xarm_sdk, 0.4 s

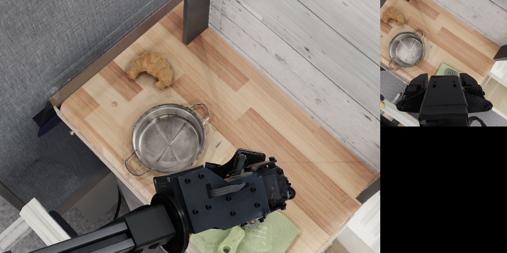R 259 -40 136, 29 19 -94, 58 -82 1, 52. Camera 97 -126 756, 25 26 -93, 72 -69 0
arm.set_servo_cartesian([258.6, -39.8, 136.5, 179.3, -20.4, 35.5])
arm.set_gripper_position(850)

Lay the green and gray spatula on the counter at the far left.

arm.set_servo_cartesian([248.3, -49.5, 116.4, 180.2, -13.1, 26.8])
arm.set_gripper_position(650)
